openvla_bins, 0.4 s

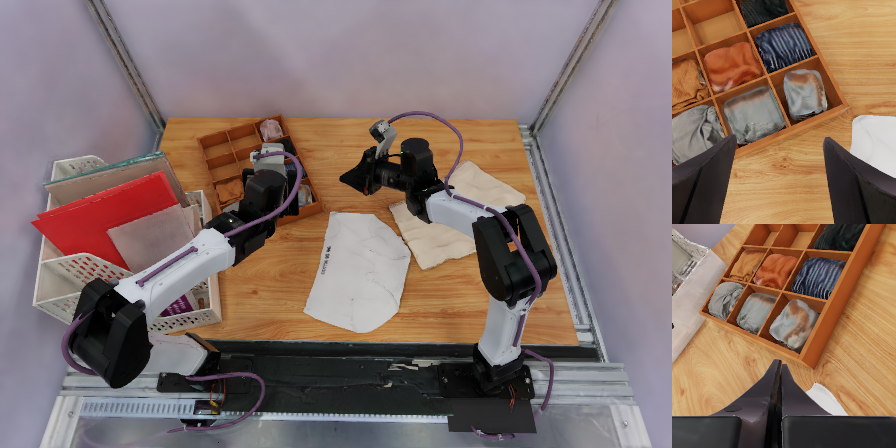R 22 -111 988, -85 -29 44, 52 -38 76, 0. L -133 -72 937, 4 -56 83, 100 4 -2, 60. Camera 958, -1 -51 -86

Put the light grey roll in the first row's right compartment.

done
